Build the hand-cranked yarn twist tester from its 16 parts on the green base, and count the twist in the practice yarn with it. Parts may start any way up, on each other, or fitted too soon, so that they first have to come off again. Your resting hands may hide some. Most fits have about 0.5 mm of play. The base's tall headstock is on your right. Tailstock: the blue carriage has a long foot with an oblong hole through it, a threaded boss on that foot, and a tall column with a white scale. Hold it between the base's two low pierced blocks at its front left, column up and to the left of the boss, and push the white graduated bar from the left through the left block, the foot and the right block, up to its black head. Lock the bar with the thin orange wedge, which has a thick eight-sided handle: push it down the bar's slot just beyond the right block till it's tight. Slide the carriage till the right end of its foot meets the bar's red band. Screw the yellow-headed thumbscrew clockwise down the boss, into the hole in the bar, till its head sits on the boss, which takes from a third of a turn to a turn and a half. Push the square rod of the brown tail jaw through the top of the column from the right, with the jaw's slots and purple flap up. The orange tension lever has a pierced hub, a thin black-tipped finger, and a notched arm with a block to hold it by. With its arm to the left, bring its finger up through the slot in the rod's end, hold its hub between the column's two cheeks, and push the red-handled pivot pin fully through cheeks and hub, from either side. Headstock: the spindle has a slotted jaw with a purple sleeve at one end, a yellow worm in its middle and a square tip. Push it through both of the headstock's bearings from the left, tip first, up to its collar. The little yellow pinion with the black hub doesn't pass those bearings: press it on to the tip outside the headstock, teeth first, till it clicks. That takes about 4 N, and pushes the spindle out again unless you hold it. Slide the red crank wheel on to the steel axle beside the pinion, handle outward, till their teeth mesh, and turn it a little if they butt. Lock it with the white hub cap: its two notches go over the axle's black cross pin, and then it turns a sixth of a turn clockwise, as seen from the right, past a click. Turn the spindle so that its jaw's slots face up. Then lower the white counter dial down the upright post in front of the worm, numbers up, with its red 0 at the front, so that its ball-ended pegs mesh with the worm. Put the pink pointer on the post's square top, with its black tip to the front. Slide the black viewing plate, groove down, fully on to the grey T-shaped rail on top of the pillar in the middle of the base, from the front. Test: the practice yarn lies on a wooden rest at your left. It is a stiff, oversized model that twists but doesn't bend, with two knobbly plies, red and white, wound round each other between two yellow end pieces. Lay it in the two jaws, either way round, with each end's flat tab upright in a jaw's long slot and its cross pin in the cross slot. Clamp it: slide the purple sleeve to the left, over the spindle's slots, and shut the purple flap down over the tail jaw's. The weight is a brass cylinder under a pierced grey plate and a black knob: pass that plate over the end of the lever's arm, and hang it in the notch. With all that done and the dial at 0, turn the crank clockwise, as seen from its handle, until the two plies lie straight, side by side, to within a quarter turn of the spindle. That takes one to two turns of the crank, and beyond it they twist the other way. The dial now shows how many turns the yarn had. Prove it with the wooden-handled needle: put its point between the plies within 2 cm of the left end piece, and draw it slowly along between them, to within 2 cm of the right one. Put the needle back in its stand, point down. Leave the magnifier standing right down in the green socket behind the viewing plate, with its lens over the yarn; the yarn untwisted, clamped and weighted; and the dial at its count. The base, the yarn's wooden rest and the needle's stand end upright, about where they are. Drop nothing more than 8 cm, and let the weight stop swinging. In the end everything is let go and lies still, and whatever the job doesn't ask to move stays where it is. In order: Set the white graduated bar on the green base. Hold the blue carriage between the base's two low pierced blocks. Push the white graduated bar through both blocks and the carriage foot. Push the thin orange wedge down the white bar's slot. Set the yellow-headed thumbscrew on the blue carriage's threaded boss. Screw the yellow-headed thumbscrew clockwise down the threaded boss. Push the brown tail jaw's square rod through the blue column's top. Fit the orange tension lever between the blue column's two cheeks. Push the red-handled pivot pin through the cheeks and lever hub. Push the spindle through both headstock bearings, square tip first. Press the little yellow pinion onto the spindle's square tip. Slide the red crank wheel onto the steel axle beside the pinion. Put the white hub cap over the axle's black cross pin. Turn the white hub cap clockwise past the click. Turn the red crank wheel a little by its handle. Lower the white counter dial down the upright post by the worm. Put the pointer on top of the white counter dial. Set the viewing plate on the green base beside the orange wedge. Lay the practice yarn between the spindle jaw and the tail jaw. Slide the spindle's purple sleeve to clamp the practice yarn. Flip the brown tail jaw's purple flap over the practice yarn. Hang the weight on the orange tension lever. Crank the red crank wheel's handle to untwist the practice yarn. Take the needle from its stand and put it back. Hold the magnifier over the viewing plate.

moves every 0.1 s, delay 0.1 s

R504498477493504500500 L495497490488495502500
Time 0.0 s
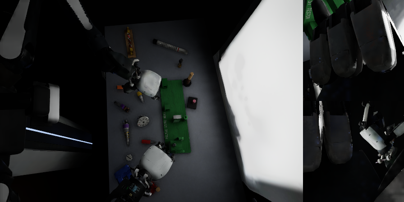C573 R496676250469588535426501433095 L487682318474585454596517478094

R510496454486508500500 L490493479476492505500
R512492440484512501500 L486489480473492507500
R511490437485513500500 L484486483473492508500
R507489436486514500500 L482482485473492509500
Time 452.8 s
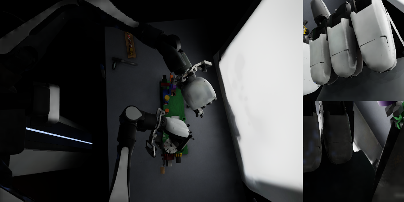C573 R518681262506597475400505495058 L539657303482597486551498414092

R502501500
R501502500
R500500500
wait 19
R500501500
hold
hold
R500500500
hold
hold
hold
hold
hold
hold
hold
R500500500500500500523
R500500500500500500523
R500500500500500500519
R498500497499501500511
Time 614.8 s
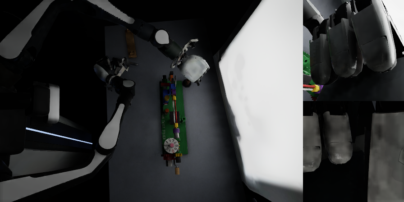C573 R449706369518575564596499474007 L545679343498600498573500432038

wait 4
R500487500 L511474500496493492540
R500473500 L522449499492486485540
R505471499498506499497 L517446512490476486540
R508479500499506498497 L506470513495482495531
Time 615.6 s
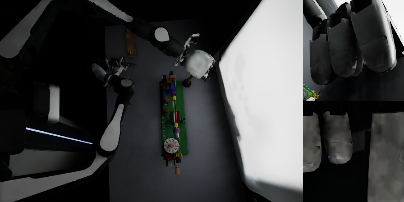C573 R448702368517577561596500473007 L549668343510599493581487442066

R512484498499510497497 L500476520497480500521
R524493490495520499497 L480489516496478513513
R534496483493528500497 L461501513495477524508
R541496475494532501497 L443511498497488533506
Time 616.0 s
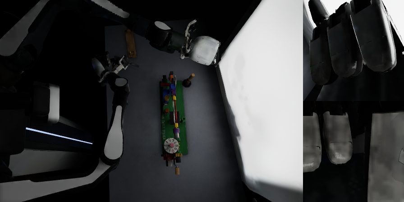C573 R453698367530581551589497454007 L547660352509600495593490466087

R543492472497533501497 L437511486497498535505
R539487467500533503497 L441503475496509532500
R536483465503533505497 L445498471496515530500
R531479462506532507497 L449500469494519527500
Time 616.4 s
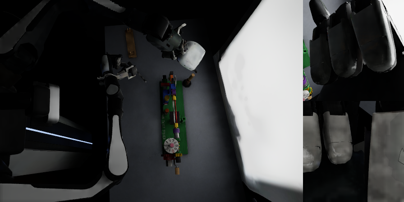C573 R468695357544585530560498420007 L524663348464593496587533464089

R528477460508531508497 L453503470494522524500
R524473458511530508497 L457507470493524522500
R522472457513529509497 L460510472492525521500
R518471456515528510497 L476507483495515513500
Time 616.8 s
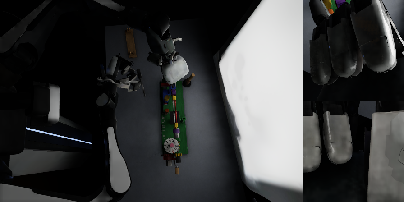C573 R477686343543588522520514403007 L506665336436577506556552436089

R516469456516527510497 L491503495499504505500
R513469456518525510497
R511469456520524510497
R510470454521523510497
